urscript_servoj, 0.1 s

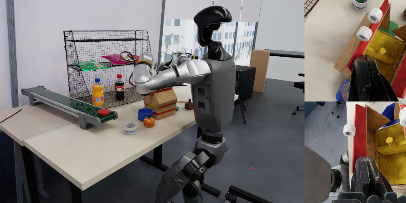R joints -63 -56 42 1 63 61 68, 233 -38 145, -30 81 -51, 79 -9 -61, 0. L joints -60 59 -29 -23 -64 69 -29, 282 38 153, 25 -67 -70, -94 -34 0, 0. Camera -401 902 443, 59 -75 -32, -78 -62 1
servoj([-1.0921, -0.9789, 0.7400, 0.0164, 1.0939, 1.0628, 1.1883]) # right
rq_move(255) # right
servoj([-1.0405, 1.0225, -0.5020, -0.3991, -1.1087, 1.2075, -0.5101]) # left
rq_move(255) # left

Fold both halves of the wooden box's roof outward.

servoj([-0.9798, -1.0358, 0.6147, -0.2041, 1.2783, 1.1514, 0.9877]) # right
servoj([-1.1645, 0.9586, -0.6285, -0.1944, -0.9580, 1.1268, -0.6490]) # left
